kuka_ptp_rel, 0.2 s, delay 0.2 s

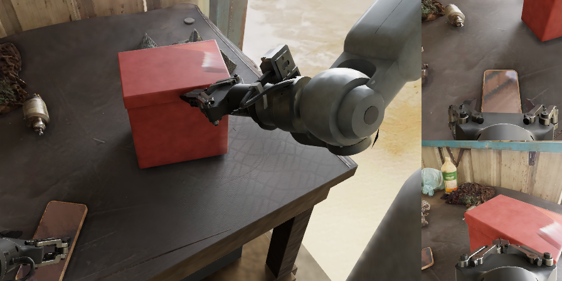R joints 30 58 -92 124 101 19 69, 510 9 191, 84 26 -47, 30 -95 0, 0. L joints -6 -14 67 -93 -61 18 19, 493 313 42, 47 -44 -77, -68 -73 1, 89. Camera 39 284 714, 53 -37 -76, -58 -82 0

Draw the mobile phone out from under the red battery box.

R: PTP_REL {A1 0.74, A2 0.22, A3 0.64, A4 3.36, A5 -0.02, A6 0.05, A7 3.37}
L: PTP_REL {A1 -1.14, A2 2.28, A3 -0.60, A4 -1.74, A5 0.33, A6 1.22, A7 1.39}
